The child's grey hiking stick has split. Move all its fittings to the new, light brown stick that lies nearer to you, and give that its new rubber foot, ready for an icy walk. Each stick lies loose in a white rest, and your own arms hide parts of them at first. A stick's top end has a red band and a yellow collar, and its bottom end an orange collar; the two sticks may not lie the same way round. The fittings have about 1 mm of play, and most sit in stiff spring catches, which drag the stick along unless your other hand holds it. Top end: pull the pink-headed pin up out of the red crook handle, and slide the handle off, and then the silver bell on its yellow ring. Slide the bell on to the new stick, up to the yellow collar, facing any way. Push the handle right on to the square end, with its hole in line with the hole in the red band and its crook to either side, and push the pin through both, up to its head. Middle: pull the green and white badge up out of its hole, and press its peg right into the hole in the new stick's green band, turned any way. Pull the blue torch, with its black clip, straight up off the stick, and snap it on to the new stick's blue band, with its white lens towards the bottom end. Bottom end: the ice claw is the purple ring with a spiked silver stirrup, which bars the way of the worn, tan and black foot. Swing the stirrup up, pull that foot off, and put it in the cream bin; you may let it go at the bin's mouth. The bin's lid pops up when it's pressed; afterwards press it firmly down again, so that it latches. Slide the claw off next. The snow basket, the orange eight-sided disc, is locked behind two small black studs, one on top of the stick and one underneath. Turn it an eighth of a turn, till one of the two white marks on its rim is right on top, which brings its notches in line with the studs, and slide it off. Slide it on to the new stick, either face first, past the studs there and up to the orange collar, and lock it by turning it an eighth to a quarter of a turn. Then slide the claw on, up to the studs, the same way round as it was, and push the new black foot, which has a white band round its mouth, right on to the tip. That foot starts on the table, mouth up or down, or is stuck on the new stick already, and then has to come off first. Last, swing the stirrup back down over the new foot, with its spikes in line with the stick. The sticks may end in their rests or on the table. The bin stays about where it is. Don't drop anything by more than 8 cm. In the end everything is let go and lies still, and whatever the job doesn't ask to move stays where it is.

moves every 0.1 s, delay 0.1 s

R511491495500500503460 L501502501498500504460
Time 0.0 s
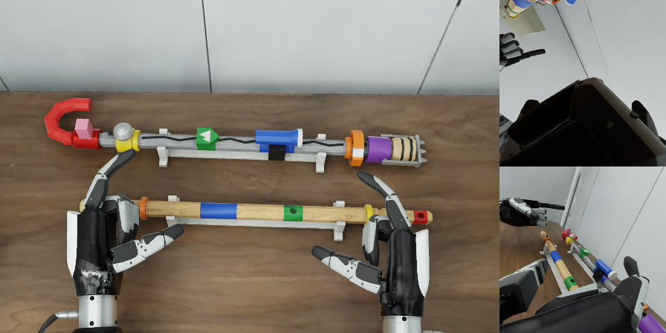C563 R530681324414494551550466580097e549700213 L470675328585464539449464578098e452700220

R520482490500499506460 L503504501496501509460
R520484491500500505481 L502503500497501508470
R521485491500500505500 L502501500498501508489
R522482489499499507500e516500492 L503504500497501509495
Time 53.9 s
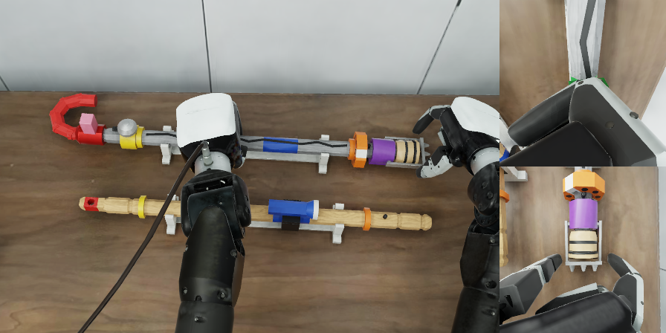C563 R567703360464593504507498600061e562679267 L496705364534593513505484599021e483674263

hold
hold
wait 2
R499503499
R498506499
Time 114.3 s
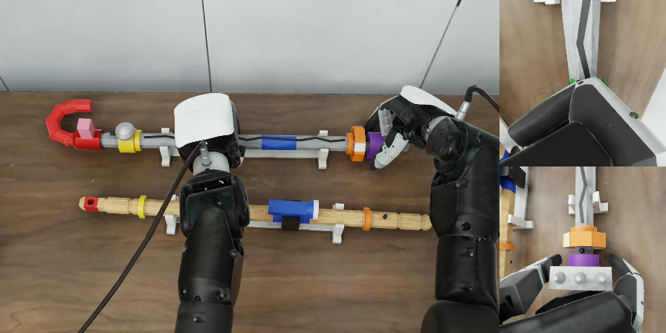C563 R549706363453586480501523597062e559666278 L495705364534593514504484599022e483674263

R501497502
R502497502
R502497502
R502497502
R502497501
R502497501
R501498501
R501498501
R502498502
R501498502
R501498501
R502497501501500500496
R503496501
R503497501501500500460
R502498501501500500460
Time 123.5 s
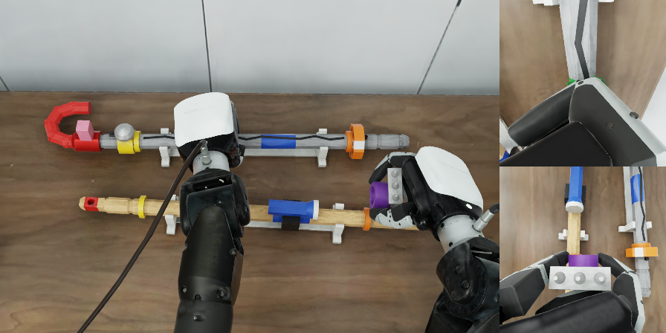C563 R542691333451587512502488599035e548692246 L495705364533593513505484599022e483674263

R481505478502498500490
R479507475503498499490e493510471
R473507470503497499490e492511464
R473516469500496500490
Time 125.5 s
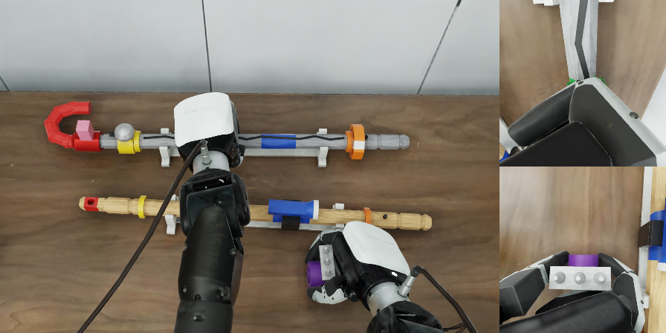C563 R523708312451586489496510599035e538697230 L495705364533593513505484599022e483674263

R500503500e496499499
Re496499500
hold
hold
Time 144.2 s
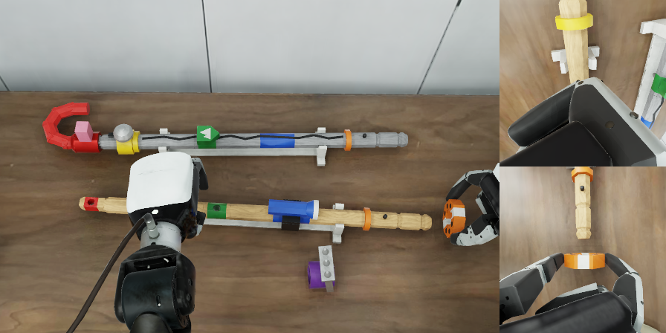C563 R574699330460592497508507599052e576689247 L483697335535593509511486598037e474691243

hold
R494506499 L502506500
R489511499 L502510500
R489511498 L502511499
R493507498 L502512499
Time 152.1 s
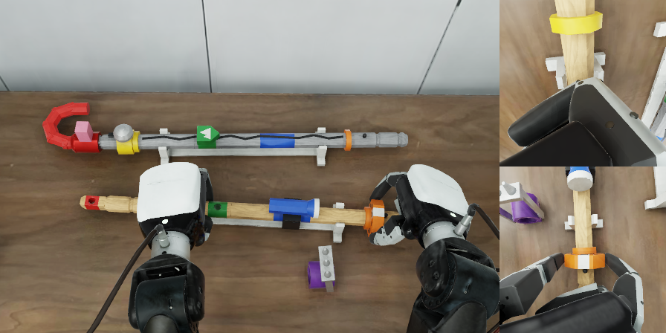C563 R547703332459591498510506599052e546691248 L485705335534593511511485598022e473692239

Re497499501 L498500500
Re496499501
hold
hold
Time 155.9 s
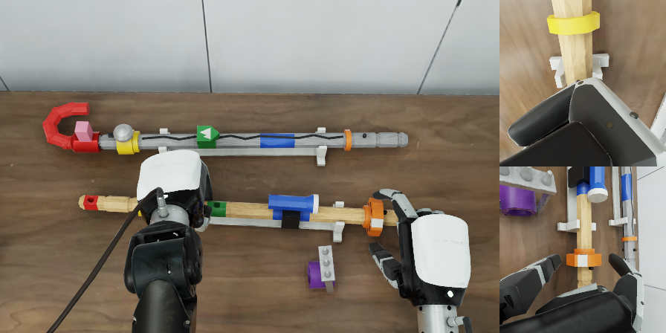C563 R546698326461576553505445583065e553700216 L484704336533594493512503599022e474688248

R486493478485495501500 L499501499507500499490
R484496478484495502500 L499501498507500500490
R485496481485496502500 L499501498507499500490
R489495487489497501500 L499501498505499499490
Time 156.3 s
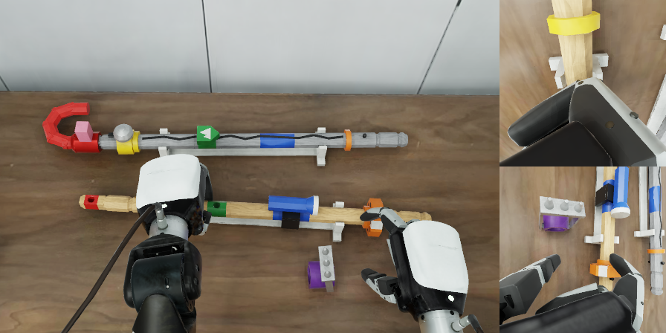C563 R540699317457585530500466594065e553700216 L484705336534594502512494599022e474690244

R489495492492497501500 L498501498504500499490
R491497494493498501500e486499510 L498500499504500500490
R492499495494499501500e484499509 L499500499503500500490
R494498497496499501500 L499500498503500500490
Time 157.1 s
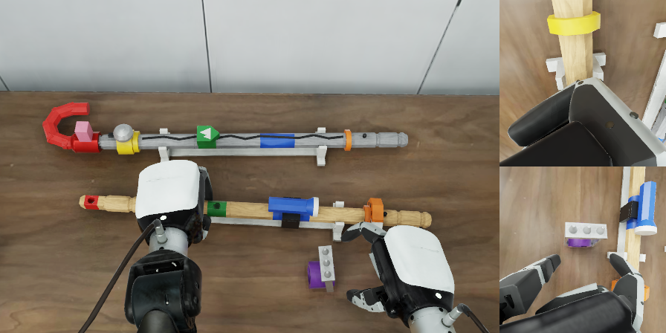C563 R535700312454588515496482598065e549700220 L484705336535593509512486598022e473692240

R497503500 L498500498e492504497
R498500501
hold
hold
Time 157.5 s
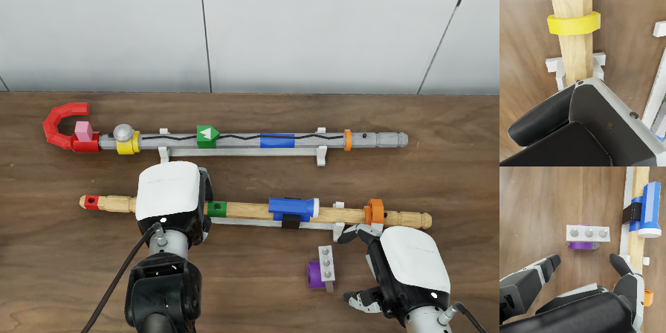C563 R534701312454588513496484599065e549700220 L485705335535593510512485598022e472692240

hold
hold
hold
hold
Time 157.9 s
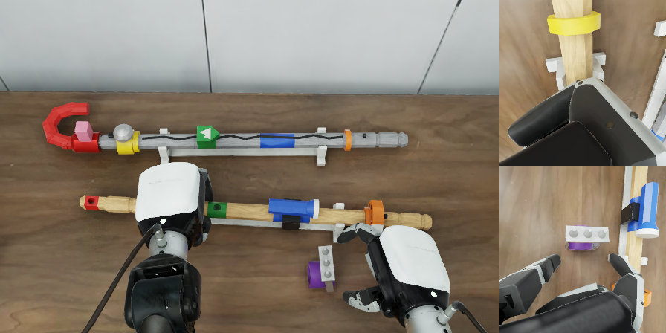C563 R534700312454588513496484599066e548699222 L485705335535593510512485598022e472692240

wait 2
R495505500495500500500
R490511500490500500500
R484511500488499501500
R484509501490499501500
R486507501492499500500
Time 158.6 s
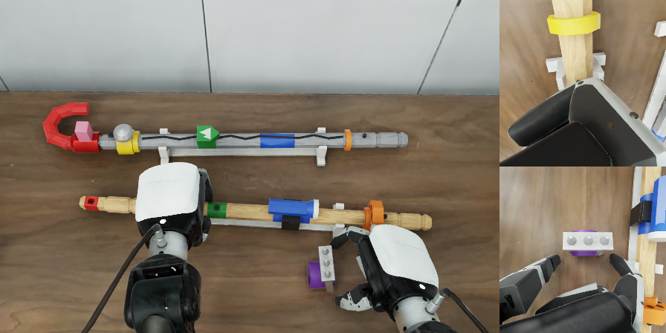C563 R530705312454589500497498600066e545699225 L485705335535593510512485598022e472692239

R490504501495499500500e486497508
R491503501e486497503
R492503500499500501500
R493504499
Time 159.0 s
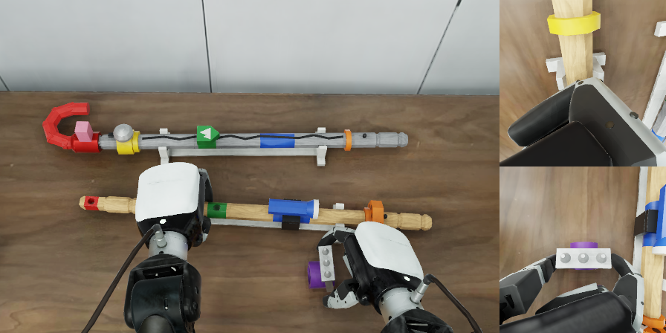C563 R527707312453588495497504600066e541698228 L485705335535593510512485598022e472692239

R493504499498500500500
R496503500
R495502500
R495502500
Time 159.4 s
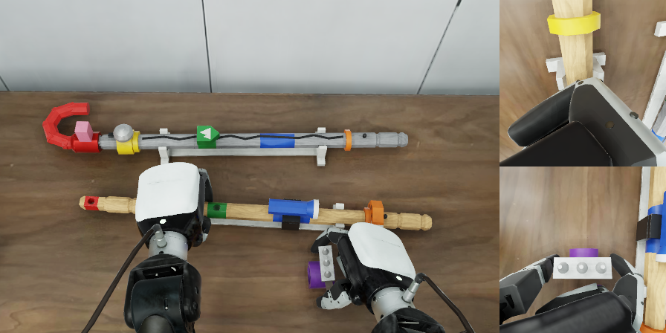C563 R525708312453588494497505600066e539697228 L485705335535593510512485598022e472692239

R496502500
R498501499
hold
hold
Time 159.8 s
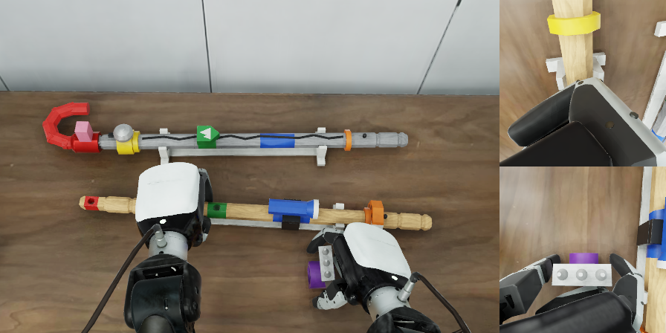C563 R524708312453588494496505600066e539697228 L485705335535593510512485598022e472692239

R500501500500500500460
R500501500500500500460
R500500500500500500460
R500500500501500500469
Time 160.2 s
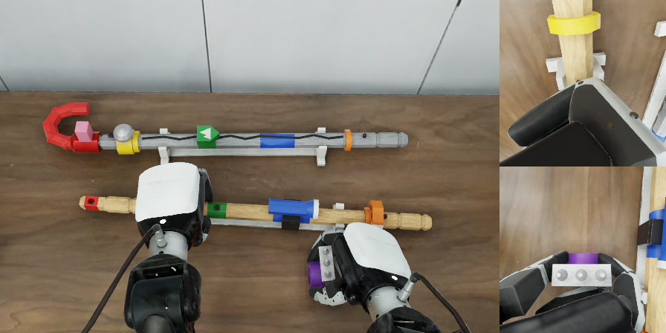C563 R524708312453588494496505600035e539697228 L484705335535593510512485598022e472692239

R500500500501500500469
R500500500500500500469
hold
hold
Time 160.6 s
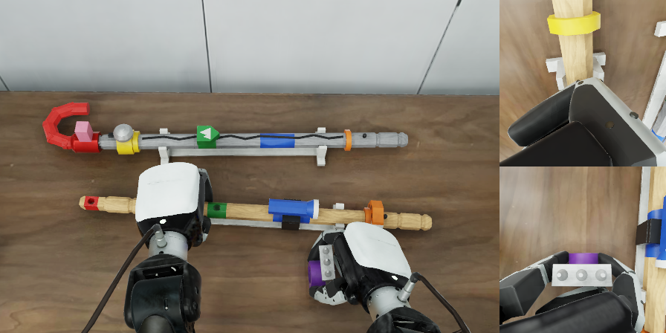C563 R524708312453588494497505600035e539697227 L484705335535593510512485598022e472692239

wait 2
R500495500505500500490
R500488500510500500490
R500478499516500500490
R501472498518499500490
R512473502514500500490
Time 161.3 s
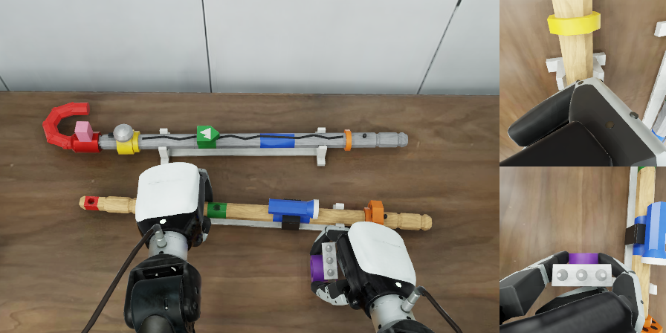C563 R524700313453588510497487599035e540698224 L484705335535593510512485598022e472692239

R523477506510501500490
R534486512504503499490
R539492515501503499490
R536495516499502499490
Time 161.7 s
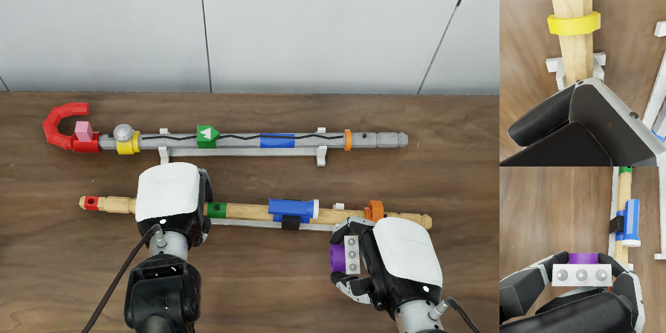C563 R534695315453587517499480598035e546699225 L484705335535593510512485598022e472692239

R538497516498502499490
R538498516498502500490
R539498517498503500490
R539498517498503499490
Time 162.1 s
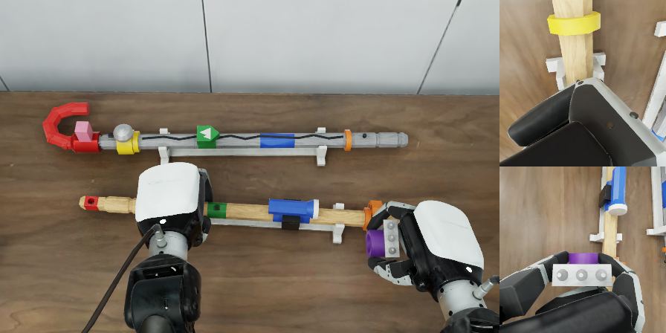C563 R547695320453587515502484599035e556698231 L484705335535593510512485598022e472692239

R539497516498502499490
R540497516498502500490
R528497511e515494512
R527499511499502499490
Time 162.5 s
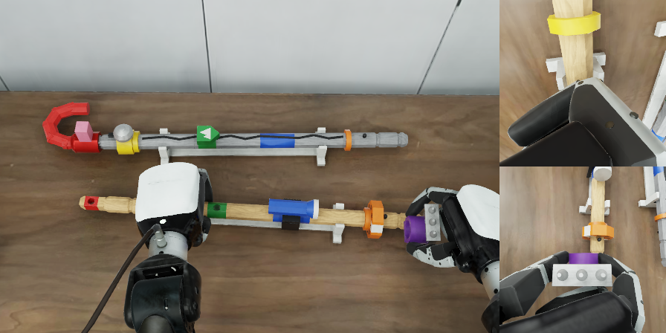C563 R561695325453587513505488599035e566695237 L484705335535593510512485598022e472692239

R527499513498501500490
R531500514497501500490
R523498509
R514504507497501499490
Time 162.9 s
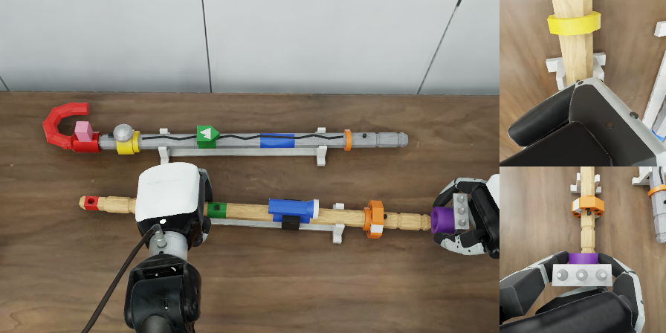C563 R571696328453587511507491599035e571693240 L484705335535593510512485598022e472692239

R509510505496500499490
R508512505495500500490e512495504
R509509505496500499490e513495503
R504506504497500499490
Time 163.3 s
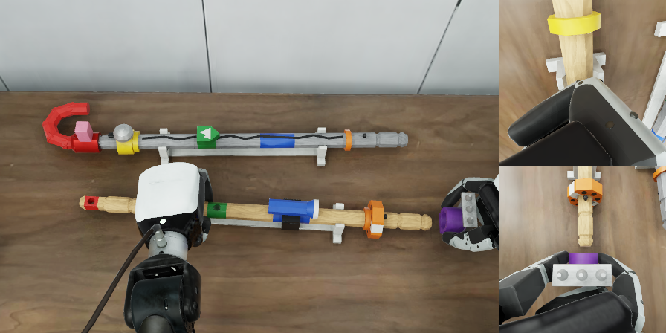C563 R573700329453588505507498600035e574692242 L484705335535593510512485598022e472692239

R499504503498500500490
R496505502498500500490
R496505502498500500490
R496504501
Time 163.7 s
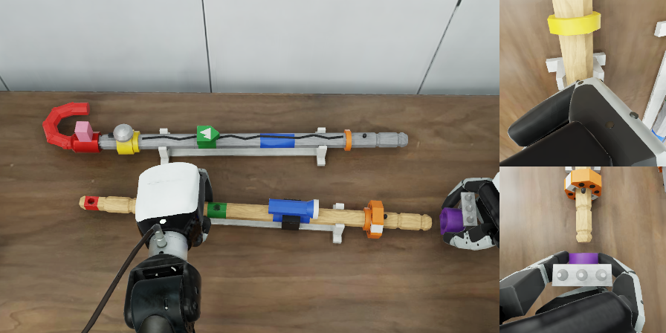C563 R573702330453588503508501600035e575691242 L484705335535593510512485598022e472692239

R496503501499500500490
R496503501498500500490
R497501501
R498499502
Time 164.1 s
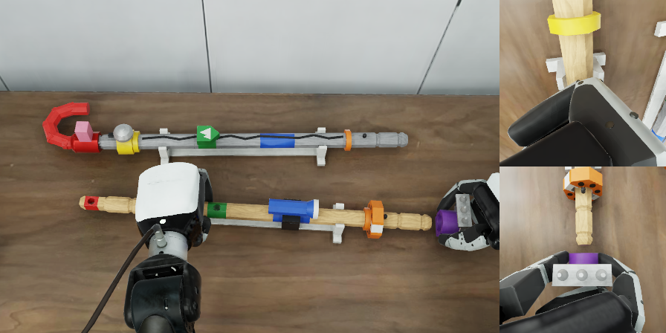C563 R572704330453588501508504600035e574691243 L484705335535593510512485598022e472692239

R499498502
R500498502
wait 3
R499500501
R497501500
R496502500501500499490
R496503500
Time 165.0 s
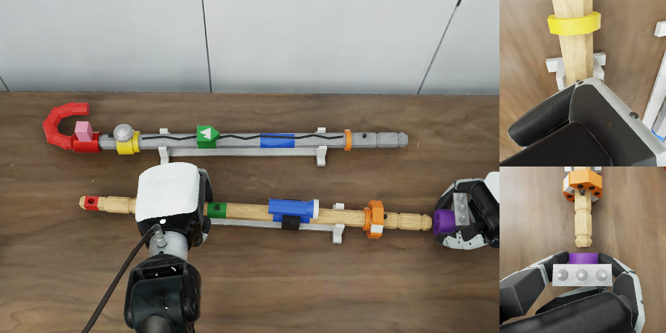C563 R571704330453588501508503600035e574691243 L484705335535593510512485598022e472692239

R494502500501499500490
R493501499501498501490
R494501499500497501490
R493501499
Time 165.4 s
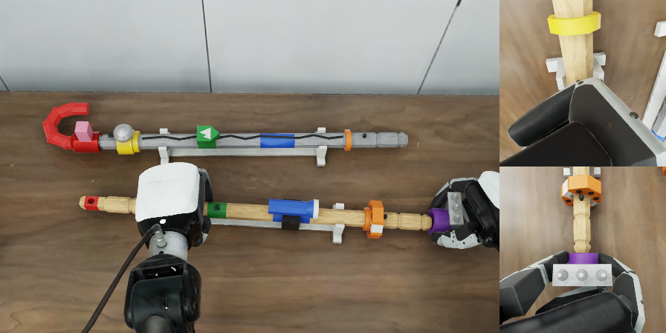C563 R569704331452588501507502600035e573692243 L484705335535593510512485598022e472692239

R492501499500498499490
R493500500
R492500500500500500490
R492499500501501501490
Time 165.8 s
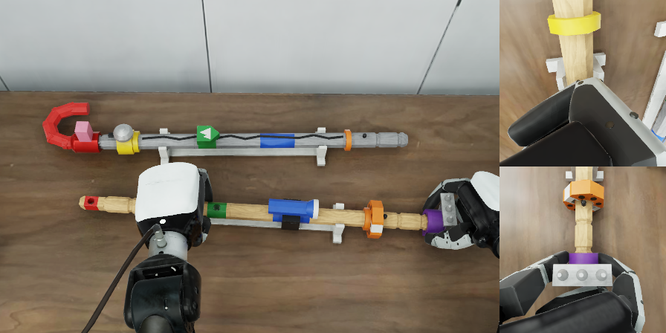C563 R567705331453588500506503600035e571692243 L484705335535593510512485598022e472692239

R492499500
R492500500
R492499500500499501490
R493499500
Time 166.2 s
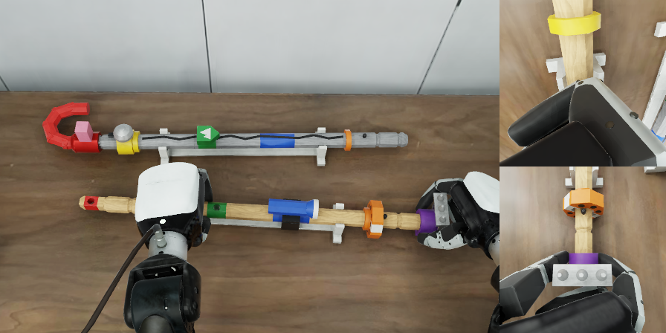C563 R564705331452588500506503600035e569692243 L484705335535593510512485598022e472692239

R493500500500498501490e492501501
R490499500501497500490
R489499500
R487499500500498499490
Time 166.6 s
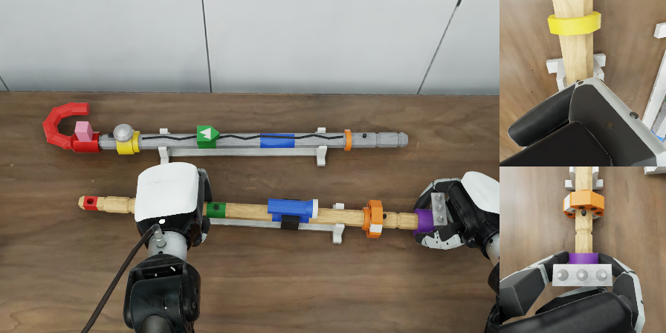C563 R564705331452588501506503600035e568692244 L484705335535593510512485598022e472692240

R486499500500499499490
R485499500
R485499500500501501490 L501501500
R489499500500503501490 L502501500
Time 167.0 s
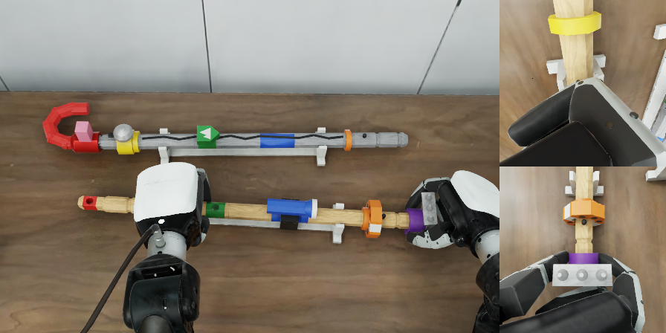C563 R561705331454589501507503600035e565693244 L484705335535593510512485598022e472692240

R487499500501502502490
R486499500501498504490e484501502 L503501500
R484499499500495504490e487500503 L504501500
R486499499500495504490 L504501500
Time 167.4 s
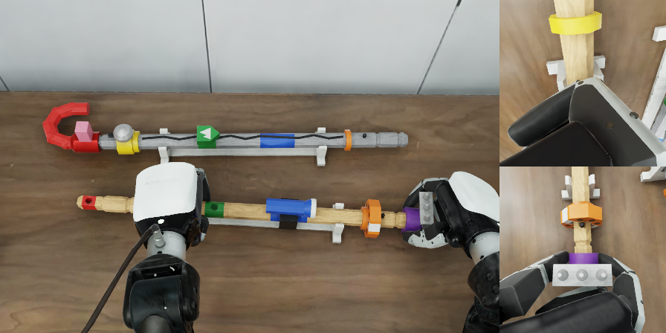C563 R558705331452588502508502600035e561693244 L484705335534593511512485598022e472692240

R488498500500495501490 L505501499
R490499500500495498490 L506501499
R490499500501495498490 L506501500
R490499500501498498490 L507501499
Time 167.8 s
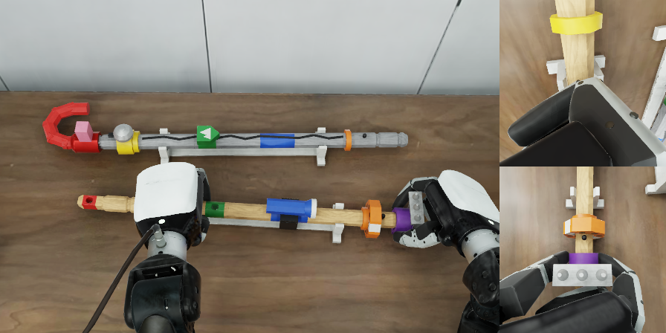C563 R556705331452588500504503600035e560693245 L484705335534593511511485598022e472692239

R488499500500501497490 L507501499
R488500500 L507501499
R486499500500501501490 L508501499
R488499500500503503490e480501499 L508501499
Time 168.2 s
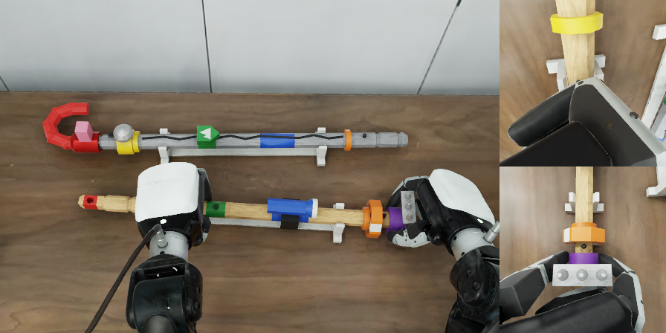C563 R553705332455589500506503600035e557693245 L484705335534593511511484598022e472692239

R490499500501503503490e480500499 L508501499
R487499500501499504490 L508500499
R485499500501495504490 L509500499
R484498499500494504490 L510501499
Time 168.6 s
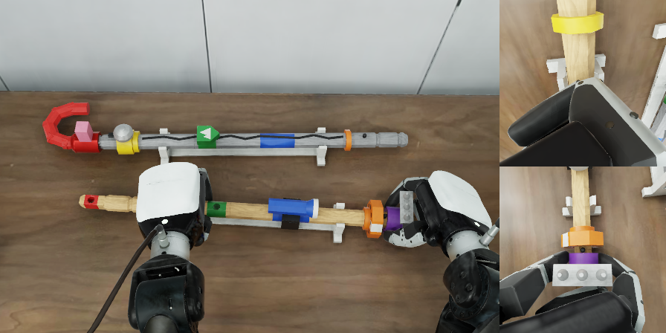C563 R553705332453588503510502599035e553693245 L484705335533594511510484598022e473692239

R486498499500493502490 L510501499
R486499498500491500490 L510501499
R486499499500497499490 L510501499
R486499500500503499490 L510501499
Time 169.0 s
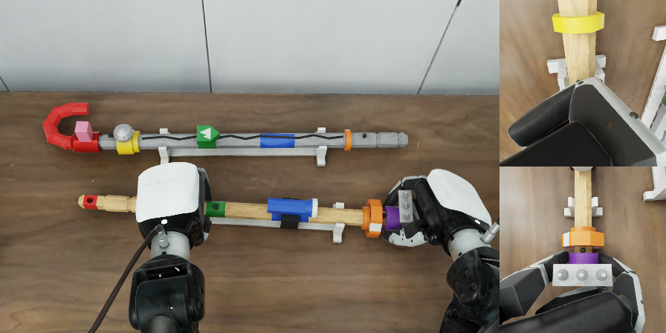C563 R553705332454589501507502600035e554693245 L484705335533594512510484598022e473692239

R489499499 L508501499
R492498499 L507501499
R495499498500497502490 L505501498
R498499498500497502490 L504501498
